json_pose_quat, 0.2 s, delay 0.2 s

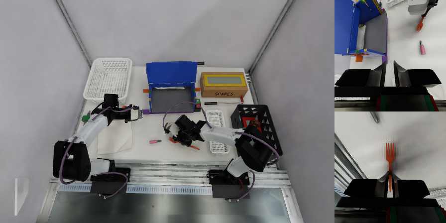R 178 -71 25, 14 38 -91, 95 -32 1, 7. L 290 162 137, 27 -83 -48, -91 -6 -41, 20. Camera -171 2 960, 51 2 -86, 3 -100 0
{"right": {"position": [0.178, -0.071, 0.025], "rotation": [0.117, -0.795, -0.569, -0.172], "gripper": 0.007}, "left": {"position": [0.290, 0.162, 0.137], "rotation": [0.190, 0.555, -0.658, 0.472], "gripper": 0.020}}

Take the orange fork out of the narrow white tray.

{"right": {"position": [0.176, -0.066, 0.023], "rotation": [0.131, -0.781, -0.584, -0.175], "gripper": 0.000}, "left": {"position": [0.290, 0.161, 0.137], "rotation": [0.191, 0.554, -0.658, 0.472]}}
